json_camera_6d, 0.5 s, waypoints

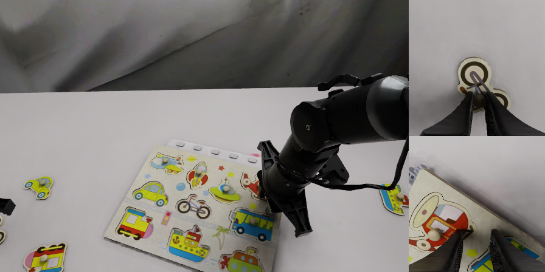R 120 120 511, -11 58 81, 25 80 -55, 25. L -399 172 508, 3 75 67, 100 -4 0, 11. Camera 477, -3 -74 -67
{"right": {"position": [0.120, 0.120, 0.511], "rotation": [0.962, -0.139, 0.233, 0.248, 0.801, -0.545], "gripper": 0.025}, "left": {"position": [-0.399, 0.172, 0.508], "rotation": [-0.028, -0.665, 0.746, 0.999, -0.042, 0.001], "gripper": 0.011}}

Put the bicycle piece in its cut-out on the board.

{"right": {"position": [0.119, 0.121, 0.513], "rotation": [0.963, -0.129, 0.235, 0.241, 0.805, -0.543], "gripper": 0.026}, "left": {"position": [-0.388, 0.156, 0.495], "rotation": [0.168, -0.669, 0.724, 0.985, 0.092, -0.143], "gripper": 0.000}}
